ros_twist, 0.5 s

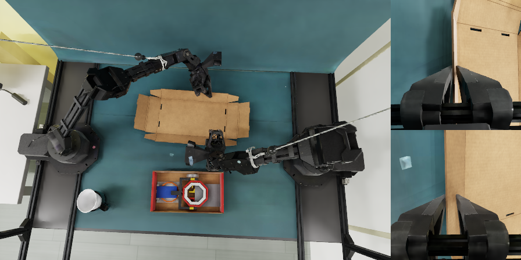R 40 -71 35, 44 22 -87, 89 -3 45, 11. L 254 -67 37, -44 -54 -72, -86 3 51, 3. Camera -151 -23 1026, 24 1 -97, 5 -100 0

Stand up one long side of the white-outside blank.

right_twist: {linear: {x: 0.000, y: 0.000, z: 0.000}, angular: {x: 0.00, y: 0.00, z: 0.01}}
right_gripper: {position: 0.011}
left_twist: {linear: {x: -0.022, y: 0.002, z: 0.000}, angular: {x: -0.03, y: -0.55, z: 0.01}}
left_gripper: {position: 0.000}
